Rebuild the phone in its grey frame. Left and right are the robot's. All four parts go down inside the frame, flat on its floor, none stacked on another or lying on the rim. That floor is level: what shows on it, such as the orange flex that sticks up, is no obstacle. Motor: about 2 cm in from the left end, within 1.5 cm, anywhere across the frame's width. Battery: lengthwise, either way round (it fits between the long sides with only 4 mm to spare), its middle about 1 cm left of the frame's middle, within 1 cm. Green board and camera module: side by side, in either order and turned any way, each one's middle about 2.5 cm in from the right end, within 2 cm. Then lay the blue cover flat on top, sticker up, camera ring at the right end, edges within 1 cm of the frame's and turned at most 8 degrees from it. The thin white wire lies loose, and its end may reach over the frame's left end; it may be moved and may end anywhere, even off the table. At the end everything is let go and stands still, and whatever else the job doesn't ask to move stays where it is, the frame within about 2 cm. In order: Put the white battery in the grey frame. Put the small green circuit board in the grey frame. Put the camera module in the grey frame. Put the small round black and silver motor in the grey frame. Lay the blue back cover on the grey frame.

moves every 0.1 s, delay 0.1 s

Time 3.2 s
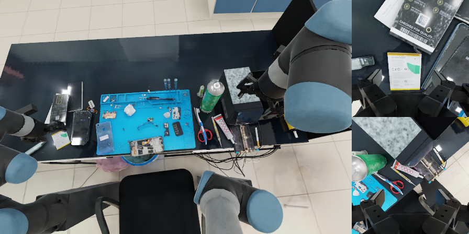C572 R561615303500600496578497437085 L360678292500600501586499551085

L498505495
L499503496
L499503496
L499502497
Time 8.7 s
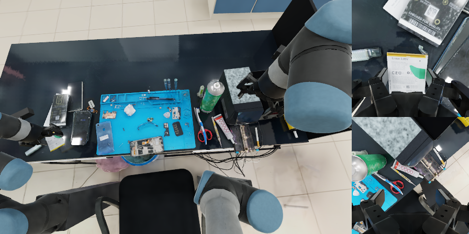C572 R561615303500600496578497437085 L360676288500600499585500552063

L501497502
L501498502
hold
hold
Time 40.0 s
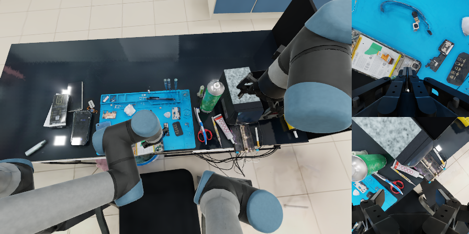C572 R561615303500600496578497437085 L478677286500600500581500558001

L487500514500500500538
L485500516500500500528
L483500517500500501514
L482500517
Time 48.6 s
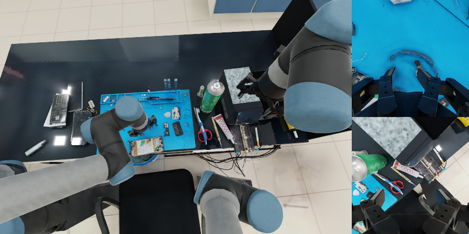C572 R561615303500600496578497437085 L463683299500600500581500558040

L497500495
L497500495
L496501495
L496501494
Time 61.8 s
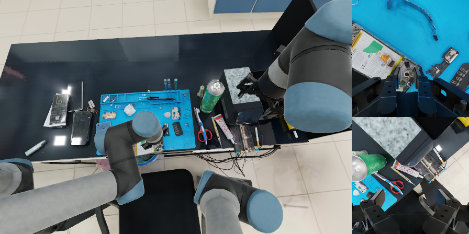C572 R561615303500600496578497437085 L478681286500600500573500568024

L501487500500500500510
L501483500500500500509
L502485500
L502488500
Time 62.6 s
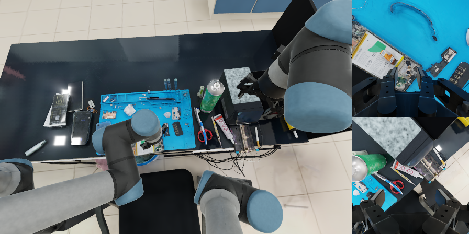C572 R561615303500600496578497437085 L477677286499600500573501568033

L502497500
L501498500
hold
hold
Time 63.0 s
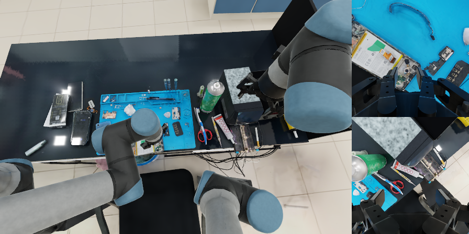C572 R561615303500600496578497437085 L478676286500600500573500568033

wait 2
L499501500
L495501500500504500500
L489501501500508500500
L482501502500514500500
L475501503500519500500
L468501504500524500500
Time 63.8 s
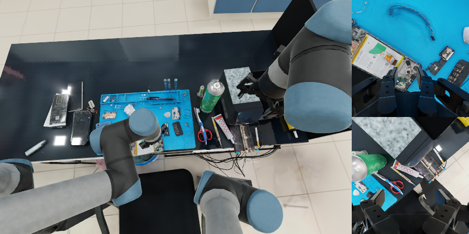C572 R561615303500600496578497437085 L475676287500600500578500562033

L462502504500529500500
L456502504500533500500
L452502503500536500500
L449502503500538500500
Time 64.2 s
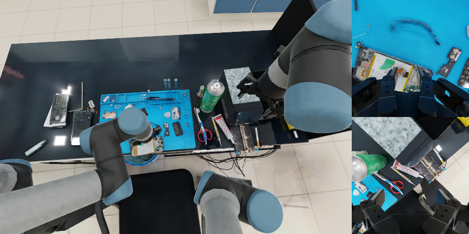C572 R561615303500600496578497437085 L467676288500600500591500541033

L448503502500539500500
L448503501500539500500
L449504499499539501500
L451504498499537501500
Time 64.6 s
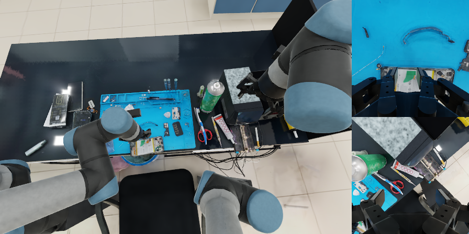C572 R561615303500600496578497437085 L455677288500600500599500510033

L454504497499535501500
L458504497500531500500
L463504497500527500500
L470504497500522500500
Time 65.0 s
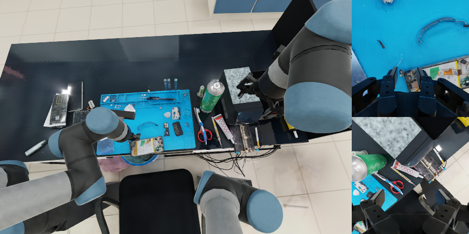C572 R561615303500600496578497437085 L444677288500600500598500482033

L478503497500516500500
L485503498500511500500
L491502499500506500500
L494502499500503500500
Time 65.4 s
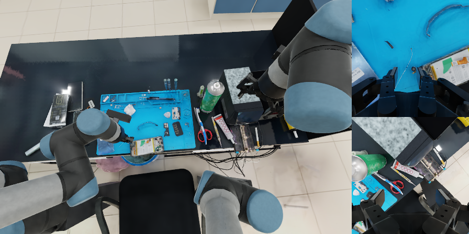C572 R561615303500600496578497437085 L440678287500600500595500469033

L496501500
L497501500
L498501500
hold
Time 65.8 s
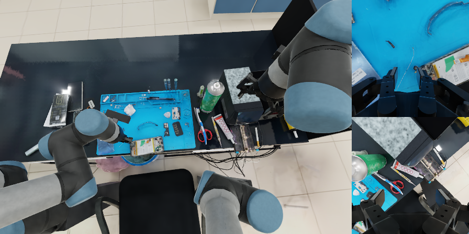C572 R561615303500600496578497437085 L439678287500600500595500468033

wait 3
L500501501
L499502501
L499503502
L498504502
L498505503
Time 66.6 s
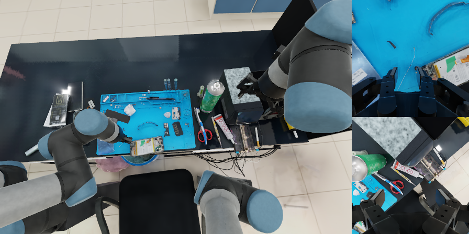C572 R561615303500600496578497437085 L438678288500600500595500468033

L498505502
L498505502
L499505501
L499505500
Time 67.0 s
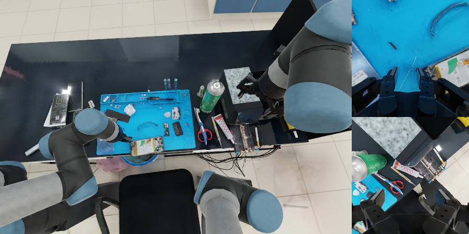C572 R561615303500600496578497437085 L438679288500600500595500468033

L499505500
L499506500
L499506500
L500506500
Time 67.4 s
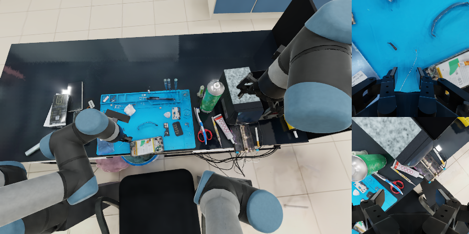C572 R561615303500600496578497437085 L438680288500600501595500468033

L500506500
L500505499
L499504499
L499503499
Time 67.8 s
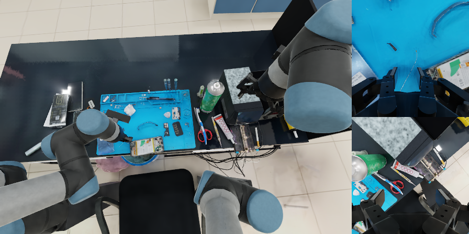C572 R561615303500600496578497437085 L438681289500600501595500468033

L499502499
L500502499
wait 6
L500501500
hold
L500502500
L500503500
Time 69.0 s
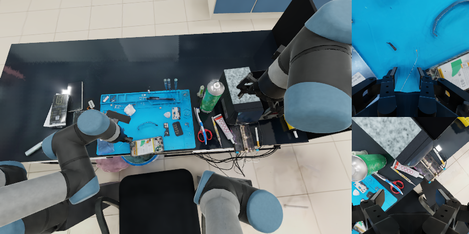C572 R561615303500600496578497437085 L438682288500600500595500468033

L500503500
L498503498
L497502496
L495502493
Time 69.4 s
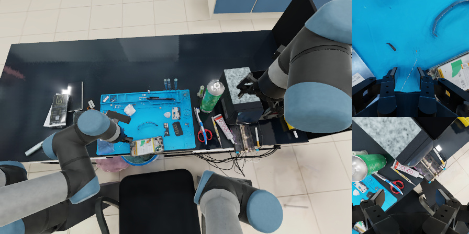C572 R561615303500600496578497437085 L438683288500600501595500468033

L494501492
L495500493
L495499493
L495499493
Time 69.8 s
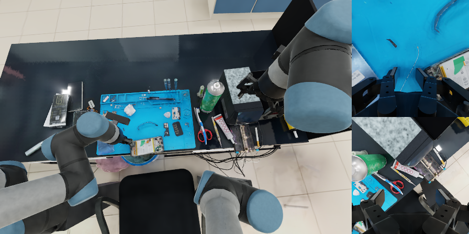C572 R561615303500600496578497437085 L437683287500600500595500468033

L495499493
L495499494
L495499494
L496499494
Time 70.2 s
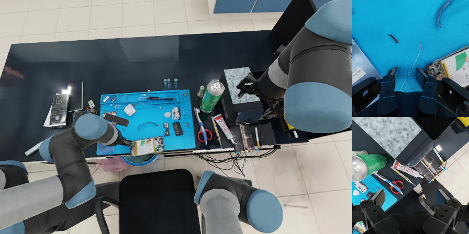C572 R561615303500600496578497437085 L436683285500600500595500468033

L496499495
L497499495
L497499496
L497499496
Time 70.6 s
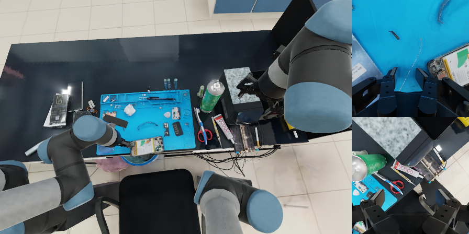C572 R561615303500600496578497437085 L435683284500600500595500468033

L497499496
L497499496
L498499496
L498499496
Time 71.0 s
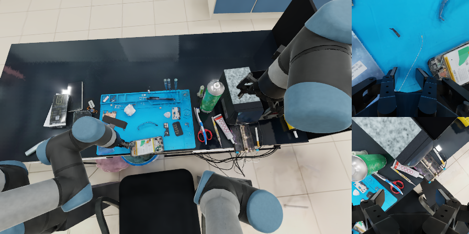C572 R561615303500600496578497437085 L434683283500600500595500468033

L498499496
L498499496
L498499496
L497499496
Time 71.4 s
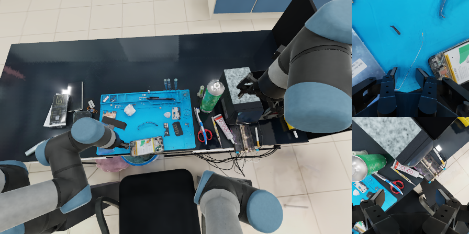C572 R561615303500600496578497437085 L434683282500600500595500468033

L498499497
L498499498
L499499499
L499498499
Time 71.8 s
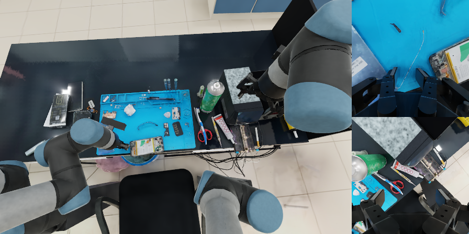C572 R561615303500600496578497437085 L433683282500600500595500468033

hold
L500500500
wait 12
L500496500
L500493500
L500489500500500500489
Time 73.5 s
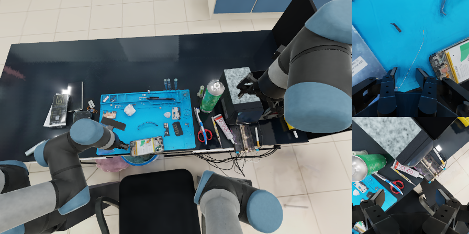C572 R561615303500600496578497437085 L433683282500600500595500468033

L500485500500500500489
L501486500500500500489
L502489501
L502492501
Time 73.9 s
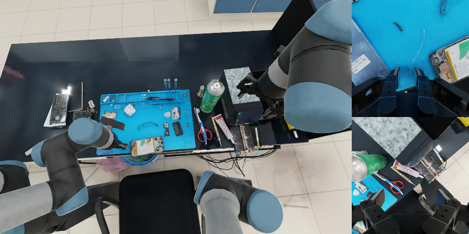C572 R561615303500600496578497437085 L433680281499600500595501468022

L502495501
L502496501
L502496501
L502497501
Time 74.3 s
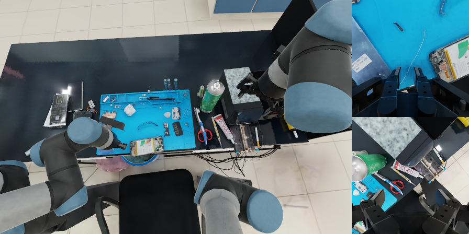C572 R561615303500600496578497437085 L433680281499600500595501468022

L502497501
L501498501
L501499500
hold
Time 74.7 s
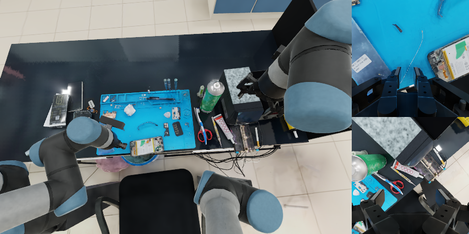C572 R561615303500600496578497437085 L433679282500600500595500468022

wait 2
L500501499500498500500
L502501499500493500500
L504501497500486500500
L507501496500478500500
L510500494500471500500
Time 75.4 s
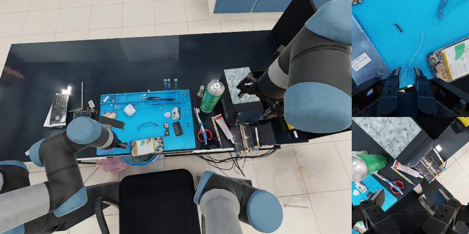C572 R561615303500600496578497437085 L434679281500600500597500475022

L512500494500466500500
L512500493500463500500
L512500493500464500500
L510500494499468500500
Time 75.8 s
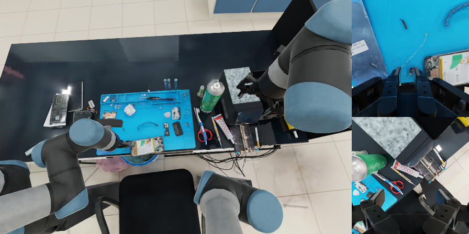C572 R561615303500600496578497437085 L437678280500600500600500504022

L508500495499475500500
L505501496499484500500
L503501498500490500500
L502501498500495500500
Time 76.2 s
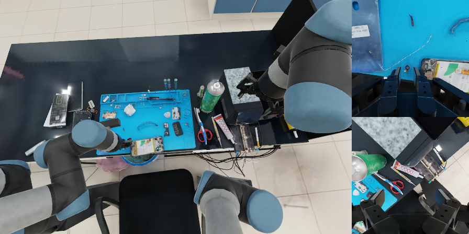C572 R561615303500600496578497437085 L438678279500600500597500523022

hold
hold
hold
hold
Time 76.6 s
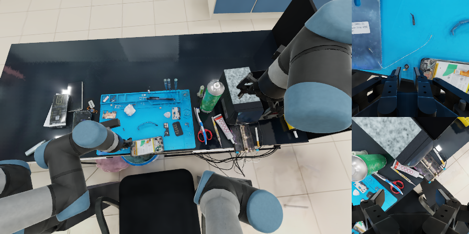C572 R561615303500600496578497437085 L439678278500600500597500526022

hold
hold
L498504500500505501500
L498507500500509501500
L498509500500509500500
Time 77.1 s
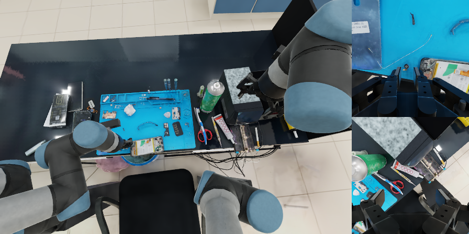C572 R561615303500600496578497437085 L439679278500600500597500524022

L498510500500507500500
L498509500500504500500
L498508500
L499506500
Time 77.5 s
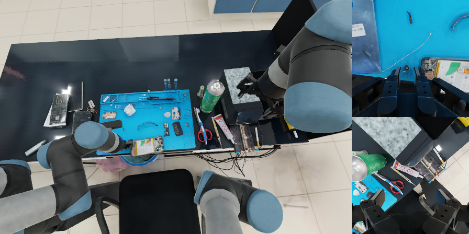C572 R561615303500600496578497437085 L439681278500600500598500518022

L499505500
L499504500
L499503500
L499501500
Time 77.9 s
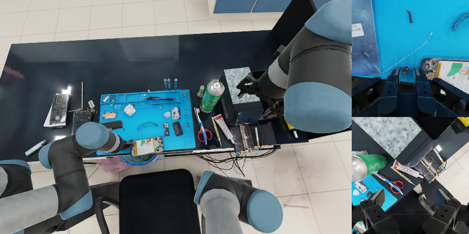C572 R561615303500600496578497437085 L439682278500600500598500518022

hold
L499500500500500500478
L499500500500500500478
L499500500500500500478
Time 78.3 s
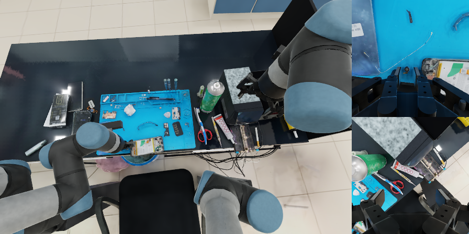C572 R561615303500600496578497437085 L439682278500600500598500518022

hold
L500499501500500500488
L500499501500500500490
L500497501500500500490
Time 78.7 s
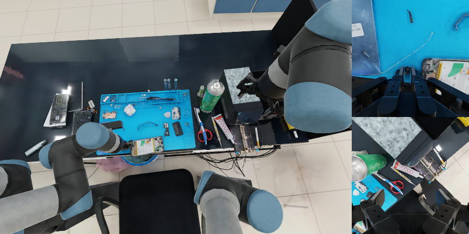C572 R561615303500600496578497437085 L439682278500600500598500518010

L500495501500500500490
L500487501
L501480501
L501481501
L501484501
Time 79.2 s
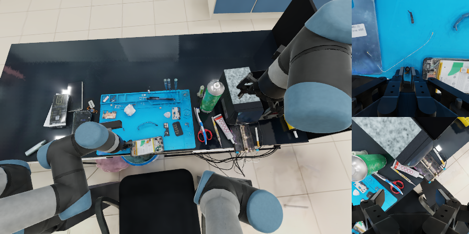C572 R561615303500600496578497437085 L438680278499600500598501518010

L502489501
L502493501
L502496501
L502497501
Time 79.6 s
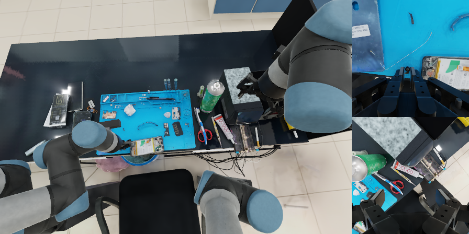C572 R561615303500600496578497437085 L438678278499600500598501518010

L502497501
L502498501
hold
hold
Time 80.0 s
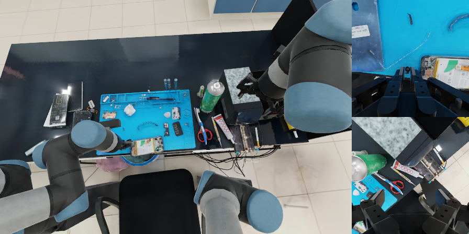C572 R561615303500600496578497437085 L438677278500600500598500518010

hold
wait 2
L507501496500497500490
L524502487500490500490
L540502477500484500490
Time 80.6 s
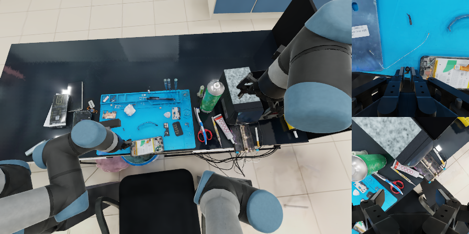C572 R561615303500600496578497437085 L439677278500600500598500519010

L544503473500482500490
L536502477500486500490
L524502484500490500490
L513502490500495500490
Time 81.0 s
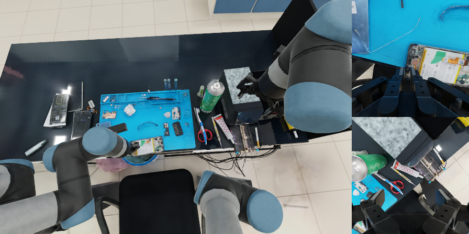C572 R561615303500600496578497437085 L449677272500600500595500532010

L507501495
L503501497
L502501498
L501501499500500501491
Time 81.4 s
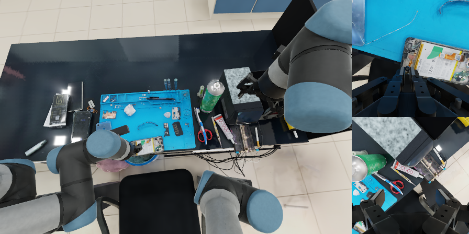C572 R561615303500600496578497437085 L450677271500600500594500535009

L500501499500500501491
L500501500500500501491
hold
hold
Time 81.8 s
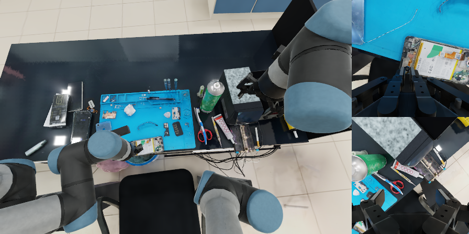C572 R561615303500600496578497437085 L451678271500600500594500535009

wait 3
L499502500
L500505500
L500505500
L499506500
L499507500
L498507500
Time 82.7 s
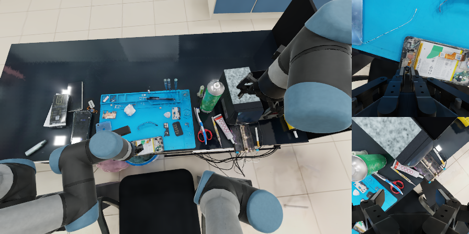C572 R561615303500600496578497437085 L451679271500600500594500535009

L498507500
L498505500
L498504500
L498503500500500500514
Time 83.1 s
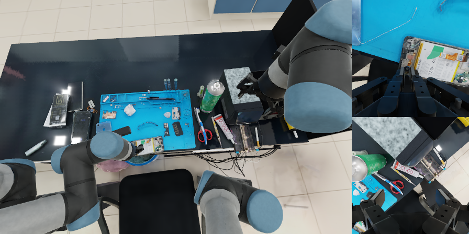C572 R561615303500600496578497437085 L451680271500600500594500534009

L498502500
L498501500500500500512
L498501500500500500512
L498500500500500500507
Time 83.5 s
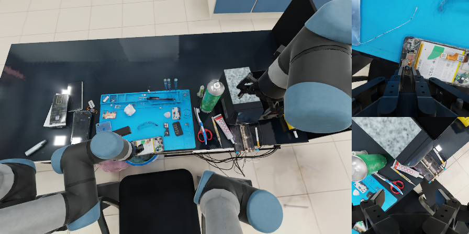C572 R561615303500600496578497437085 L451680271500600500594500534023

hold
L500496500500500500540
L500492500500500500540
L501487500500500500540
